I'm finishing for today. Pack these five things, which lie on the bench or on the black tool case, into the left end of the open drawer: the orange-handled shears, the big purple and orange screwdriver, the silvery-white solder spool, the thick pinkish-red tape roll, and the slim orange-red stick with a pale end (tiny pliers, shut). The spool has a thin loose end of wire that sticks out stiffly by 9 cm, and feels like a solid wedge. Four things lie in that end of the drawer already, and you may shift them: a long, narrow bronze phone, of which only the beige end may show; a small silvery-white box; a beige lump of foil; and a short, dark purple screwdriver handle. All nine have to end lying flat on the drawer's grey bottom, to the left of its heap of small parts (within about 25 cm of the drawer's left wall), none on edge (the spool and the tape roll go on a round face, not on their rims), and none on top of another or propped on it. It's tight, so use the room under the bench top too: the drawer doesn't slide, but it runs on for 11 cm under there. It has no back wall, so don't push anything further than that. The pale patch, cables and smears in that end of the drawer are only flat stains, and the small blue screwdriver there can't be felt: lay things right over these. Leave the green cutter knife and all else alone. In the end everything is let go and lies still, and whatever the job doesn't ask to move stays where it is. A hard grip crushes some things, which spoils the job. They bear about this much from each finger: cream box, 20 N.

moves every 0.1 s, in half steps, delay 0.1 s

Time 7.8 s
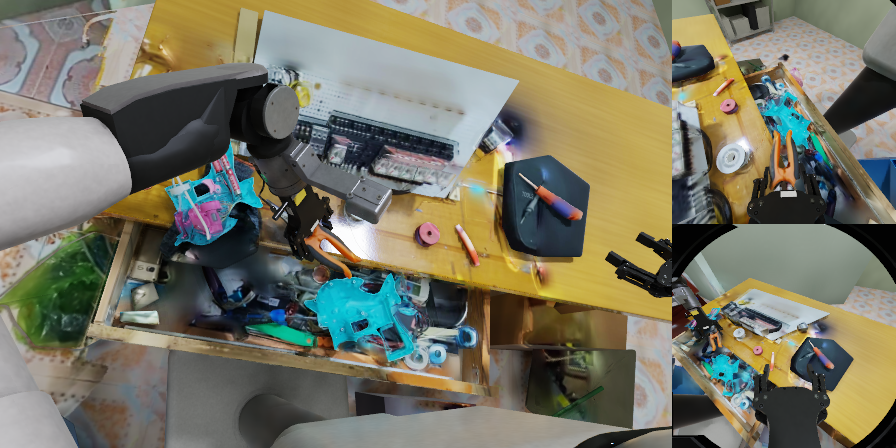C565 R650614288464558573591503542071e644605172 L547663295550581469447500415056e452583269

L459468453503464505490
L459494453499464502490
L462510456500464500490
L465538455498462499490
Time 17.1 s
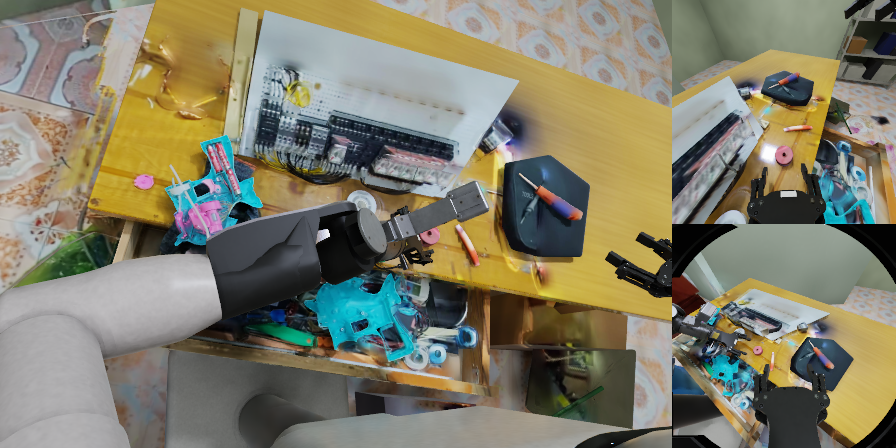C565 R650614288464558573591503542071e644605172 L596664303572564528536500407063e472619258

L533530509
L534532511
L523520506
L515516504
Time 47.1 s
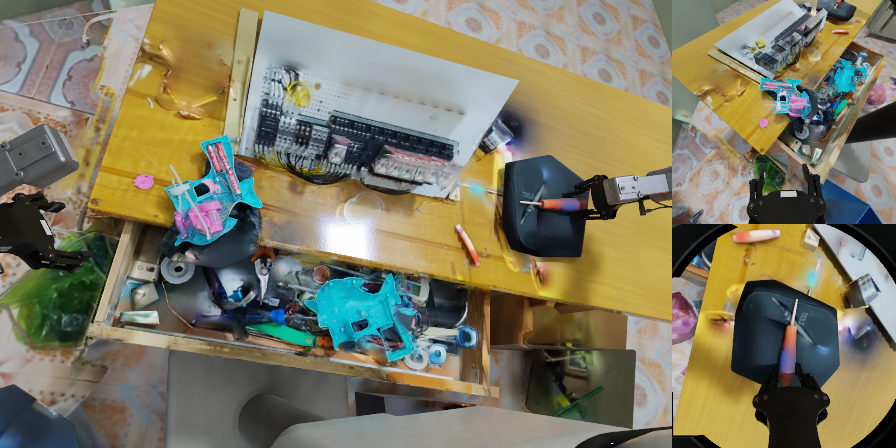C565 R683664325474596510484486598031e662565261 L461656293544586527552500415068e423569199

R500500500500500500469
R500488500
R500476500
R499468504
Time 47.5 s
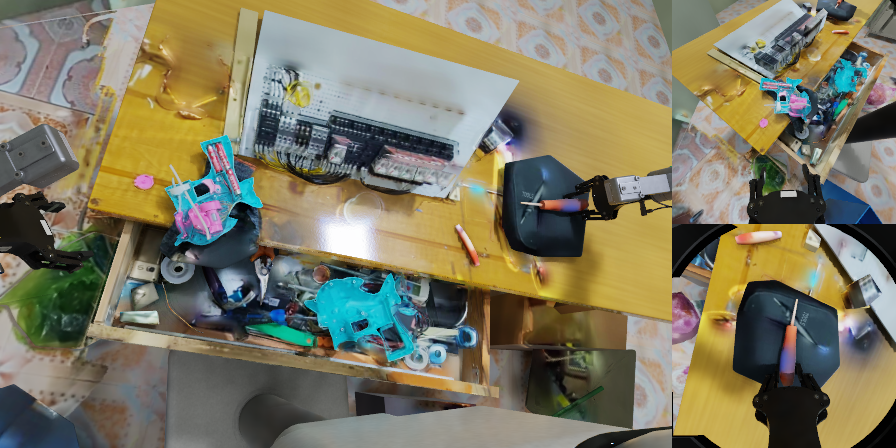C565 R683663325474596509484487598031e662564260 L461656293544586527552500415068e423569199

R499470504
R499470502
R501470502
R501468504
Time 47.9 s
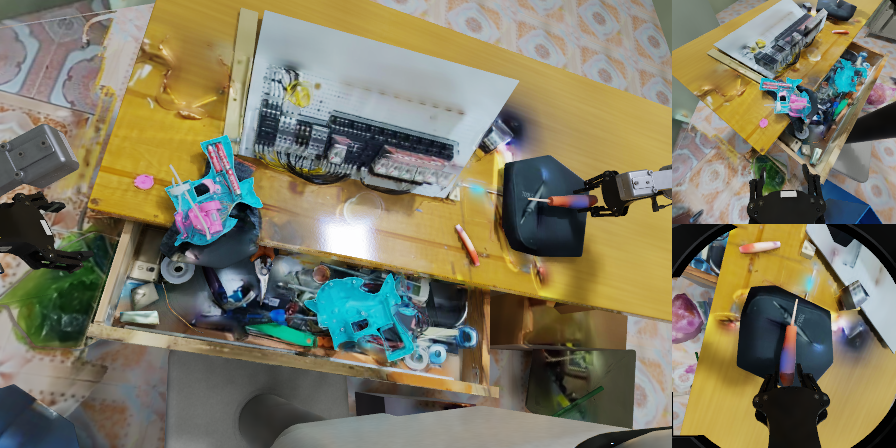C565 R683657325474596509484487598031e663561258 L461656293544586527552500415068e423569199

R499470504
R499482502
R499494502
hold
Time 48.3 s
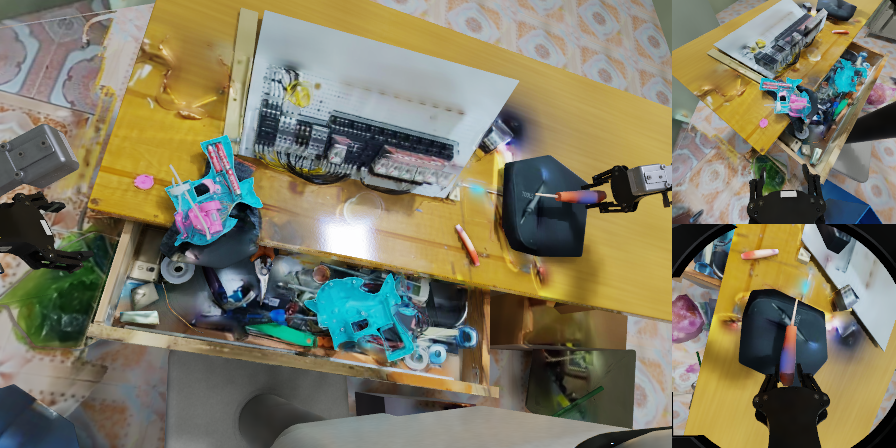C565 R683653325474596510484486598031e664559256 L461656293544586527552500415068e423569199

hold
R500498500e501498498
R501496498499506502490e504494495
R498494493499514502490e506488485
R495492488498518501490e511480476
R490490485498522506490e512478470
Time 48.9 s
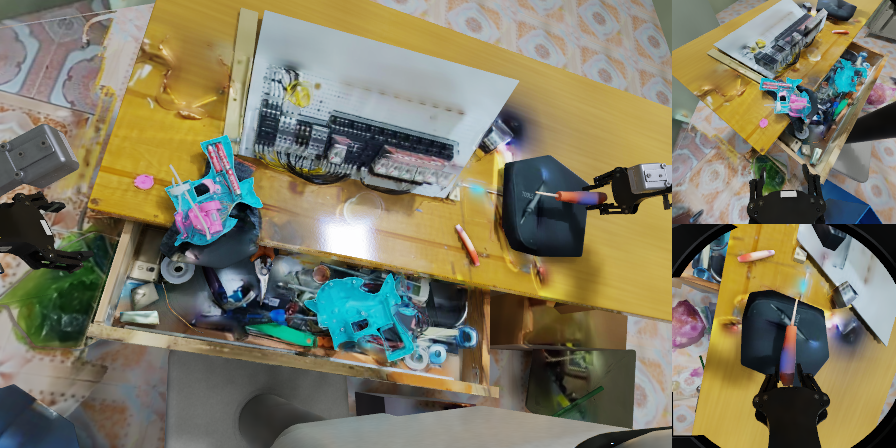C565 R683653324474596510491487599031e665557254 L461656293544586527552500415068e423569199

R484492481498528508490e514478464
R477496471493532509490e517478455
R462500465492534512490e518480449
R447506459492536514490e519486445
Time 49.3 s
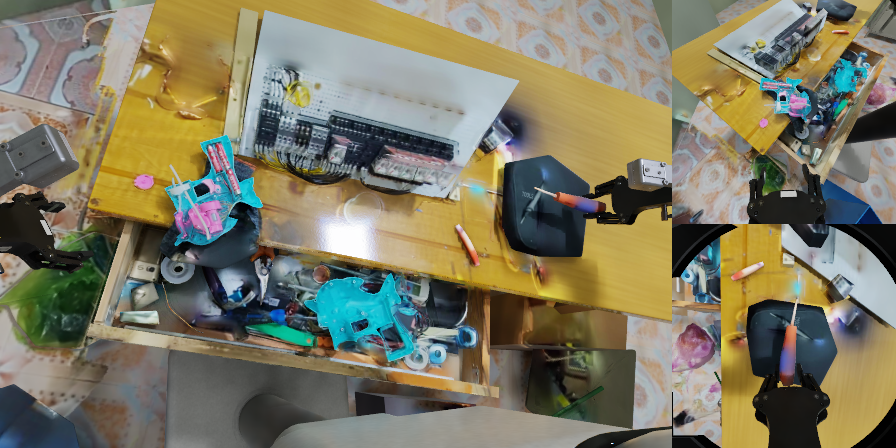C565 R680653318472595512513492599031e668553247 L461656293544586527552500415068e423569199

R432512452487536517490e518492443
R410514448484534520490e517502445
R391518445482530522490e517510445
R369516441481526524490e516518448
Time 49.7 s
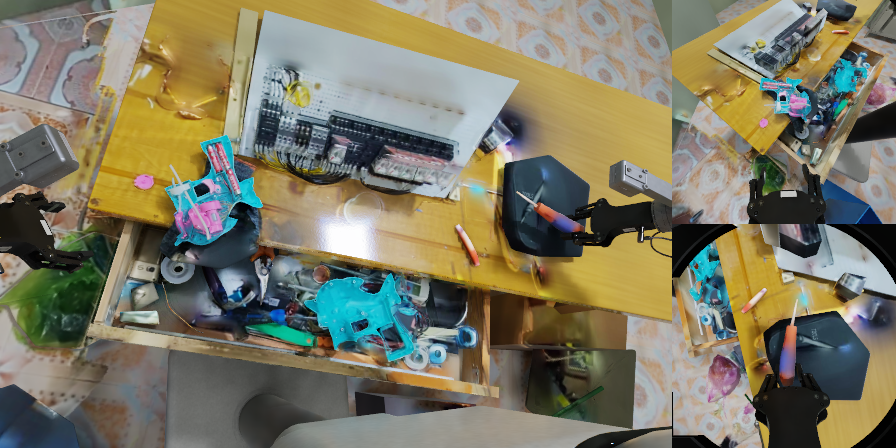C565 R666657307465593509539506592031e671552236 L461656293544586527552500415068e423569199

R353510439479522525490e513524454
R341500436476514527490e511532461
R336490434475508524490e510536472
R336482432473502522490e508538479
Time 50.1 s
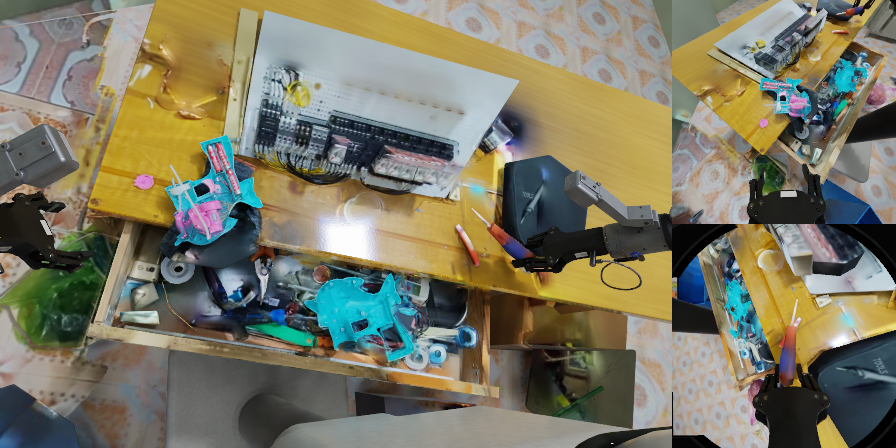C565 R637660292451587498550530581031e674557228 L461656293544586527552500415068e423569199

R342472427476496518490e506536487
R355466423477492516490e502534492
R374460424480488513490e502532499
R393460427483486510490e501528502
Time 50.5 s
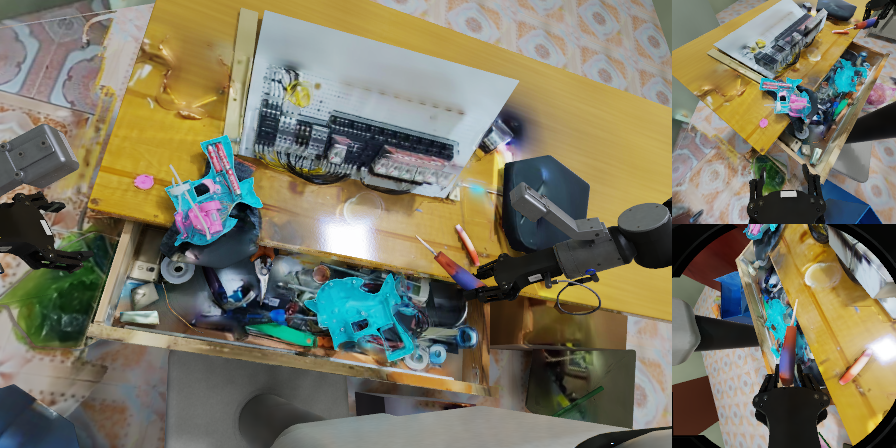C565 R607655276442579480544551574031e675564225 L461656293544586527552500415068e423569199

R415462433486486506490e501524504
R435468443488486505490e498518506
R456476457493490504490e498514506
R474484474496494501490e499506504
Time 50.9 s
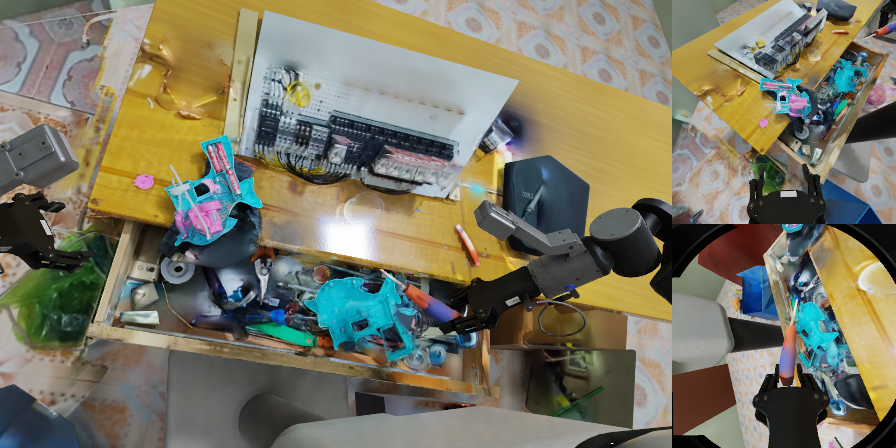C565 R592649263441574467536560571031e675569226 L461656293544586527552500415068e423569199

R490492491e499504502
R496498501
hold
hold
